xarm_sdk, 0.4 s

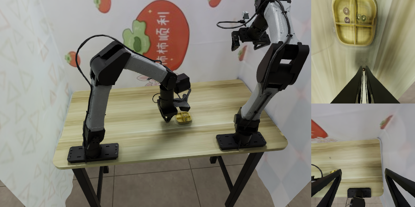R 268 -357 312, 46 0 -89, -1 -100 -1, 98. L 138 -11 36, 2 -5 -100, -99 -16 -1, 8. Camera -529 105 724, 75 -7 -66, -10 -100 0
right.set_servo_cartesian([267.9, -357.2, 311.6, -179.7, -27.3, -0.9])
right.set_gripper_position(850)
left.set_servo_cartesian([138.2, -11.2, 36.1, -179.5, -2.9, -80.5])
left.set_gripper_position(73)

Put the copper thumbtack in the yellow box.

right.set_servo_cartesian([268.0, -357.1, 311.8, -179.7, -27.4, -0.9])
left.set_servo_cartesian([163.1, -66.5, 64.0, -165.9, -4.8, -77.6])
left.set_gripper_position(0)
